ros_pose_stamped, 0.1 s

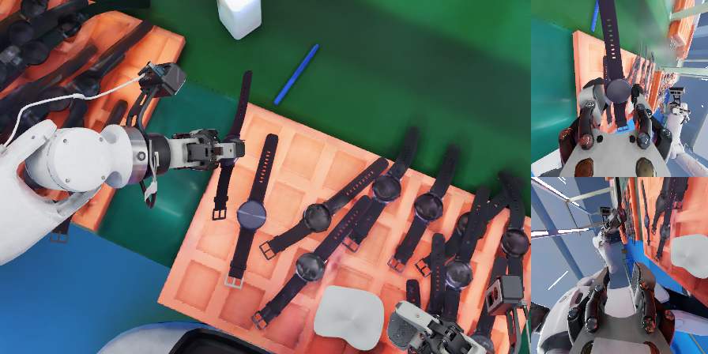R 316 -169 182, 25 96 -15, -21 -10 -97, 40. L 434 137 131, 50 -62 -61, 12 -64 76, 43. Camera 237 -11 1181, 17 8 -98, 40 -91 0
right_pose: {position: {x: 0.3157, y: -0.1692, z: 0.1817}, orientation: {x: -0.741, y: 0.164, z: -0.022, w: 0.651}}
right_gripper: {position: 0.0399}
left_pose: {position: {x: 0.4344, y: 0.1366, z: 0.1311}, orientation: {x: 0.882, y: 0.161, z: 0.210, w: 0.390}}
left_gripper: {position: 0.0433}

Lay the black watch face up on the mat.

right_pose: {position: {x: 0.3158, y: -0.1688, z: 0.1819}, orientation: {x: -0.739, y: 0.166, z: -0.021, w: 0.652}}
right_gripper: {position: 0.0406}
left_pose: {position: {x: 0.4454, y: 0.1590, z: 0.1179}, orientation: {x: 0.926, y: 0.132, z: 0.213, w: 0.283}}
left_gripper: {position: 0.0323}
